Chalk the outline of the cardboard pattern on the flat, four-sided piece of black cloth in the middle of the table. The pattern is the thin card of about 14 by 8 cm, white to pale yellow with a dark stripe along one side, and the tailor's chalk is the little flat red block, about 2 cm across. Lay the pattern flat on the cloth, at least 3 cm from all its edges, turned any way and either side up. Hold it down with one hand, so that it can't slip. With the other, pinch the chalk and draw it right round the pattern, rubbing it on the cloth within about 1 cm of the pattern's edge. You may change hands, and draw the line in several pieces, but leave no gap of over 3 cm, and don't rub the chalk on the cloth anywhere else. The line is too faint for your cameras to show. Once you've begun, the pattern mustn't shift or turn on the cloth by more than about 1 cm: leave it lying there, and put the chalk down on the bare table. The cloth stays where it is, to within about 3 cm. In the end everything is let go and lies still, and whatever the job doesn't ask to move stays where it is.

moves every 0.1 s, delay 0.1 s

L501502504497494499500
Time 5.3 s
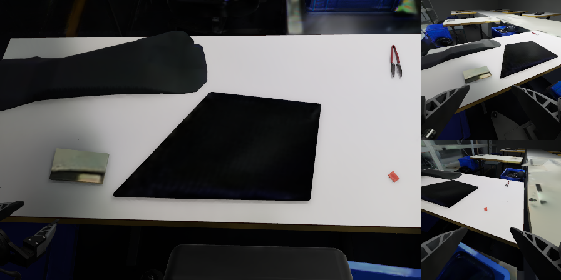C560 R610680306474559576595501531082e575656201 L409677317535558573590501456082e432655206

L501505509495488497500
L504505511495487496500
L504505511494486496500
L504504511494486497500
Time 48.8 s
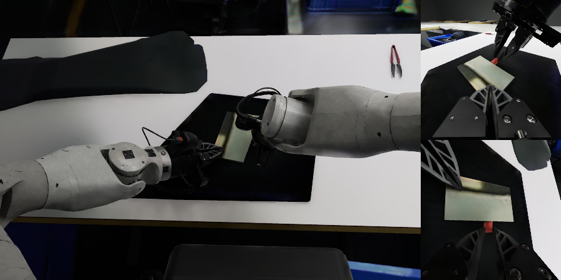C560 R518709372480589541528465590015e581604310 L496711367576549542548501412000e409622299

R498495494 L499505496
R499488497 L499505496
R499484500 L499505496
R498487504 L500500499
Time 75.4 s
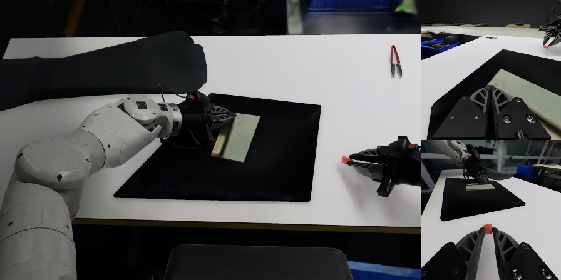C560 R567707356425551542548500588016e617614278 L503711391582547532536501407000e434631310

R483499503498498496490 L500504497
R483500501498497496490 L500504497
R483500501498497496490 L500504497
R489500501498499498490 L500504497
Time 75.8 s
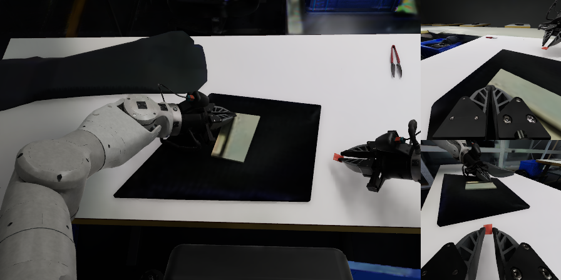C560 R561707357427556538546499589016e617612279 L503711391582547532536501407000e434631310

R489500501498499498490 L500504497
R487501501498498496490 L500504497
R483500501498497496490 L500504497
R484500502498498496490 L500504497
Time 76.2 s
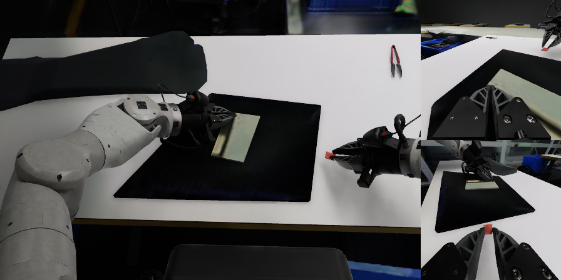C560 R556706358429560536545500589016e616611282 L503711391582547532536501407000e434631310

R484500502498498495490 L500504497
R488500500499498497490 L500504497
R488500500499498497490 L500504497
R488502501498499496490 L500504497
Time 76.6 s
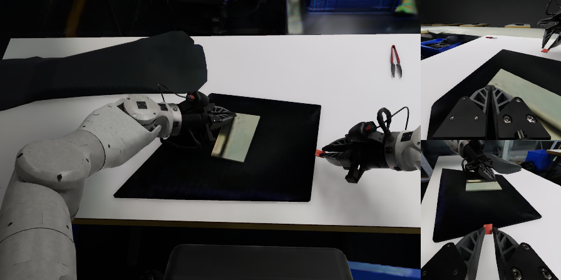C560 R552706360432565534544499590016e614610284 L503711391582547532536501407000e434631310

R483500502498498496490 L500504497
R484500502497498496490 L500504497
R484499502498498496490 L500504497
R489499501499498498490 L500504497
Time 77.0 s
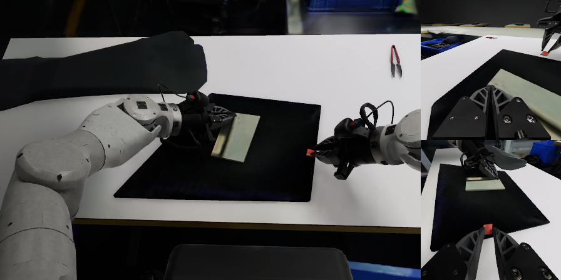C560 R546706361435570530542500591016e612609288 L503711391582547532536501407000e434631310

R488499501499498498490 L500504497
R487500502498498496490 L500504497
R483498504498498496490 L500504497
R484498504498498496490 L500504497
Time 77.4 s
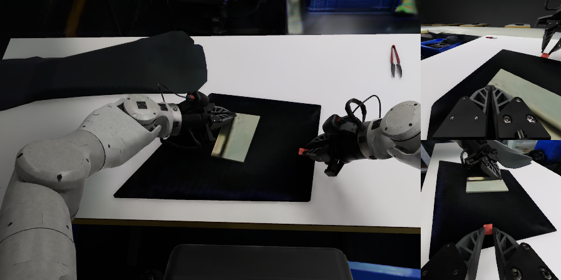C560 R542706362438573527540500592016e609608291 L503711391582547532536501407000e434631310

R484499503498498496490 L500504497
R490499502499499497490 L500504497
R490499503499499497490 L500504497
R487500503498499496490 L500504497
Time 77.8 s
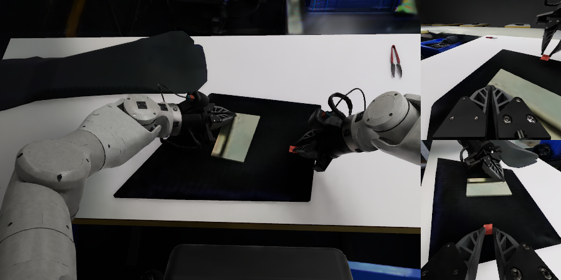C560 R537706363441577524538501592016e605607295 L503711391582547532536501407000e434631310

R483499504499498496490 L500504497
R485499504499498496490 L500504497
R486499503498499496490 L500504497
R490499502499499497490 L500504497
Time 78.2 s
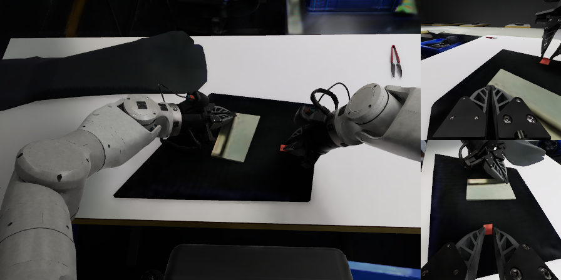C560 R531706364445581521537501593016e601606299 L503711391582547532536501407000e434631310

R490499503499499497490 L500504497
R488500503498499496490 L500504497
R484498504498498496490 L500504497
R485499504498498496490 L500504497
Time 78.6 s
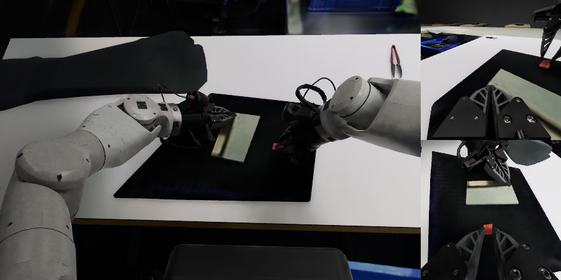C560 R527705365449584518535501594016e597605302 L503711391582547532536501407000e434631310

R485499504498498496490 L500504497
R490499502499499497490 L500504497
R490499502499499497490 L500504497
R488500502498499496490 L500504497
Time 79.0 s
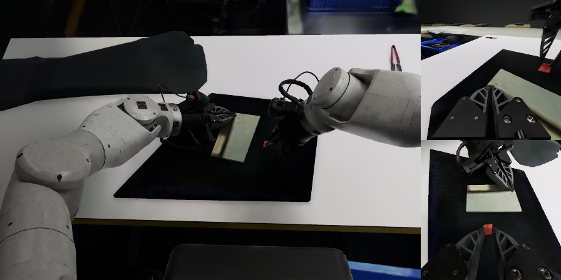C560 R523705367453587516534502594016e591604306 L503711391582547532536501407000e434631310

R484499503498498496490 L500504497
R485499504499498496490 L500504497
R485499504498498496490 L500504497
R490499502498499498490 L500504497
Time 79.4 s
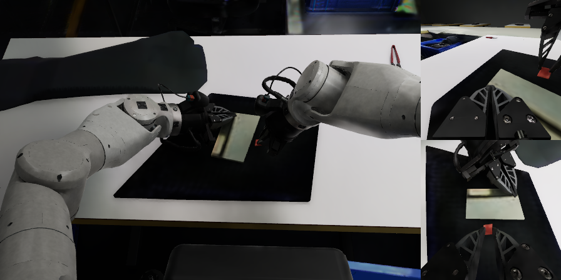C560 R517705368457590512532503595016e585604309 L503711391582547532536501407000e434631310

R490499503499499497490 L500504497
R489500502498499496490 L500504497
R484499502498498496490 L500504497
R486499504499498496490 L500504497
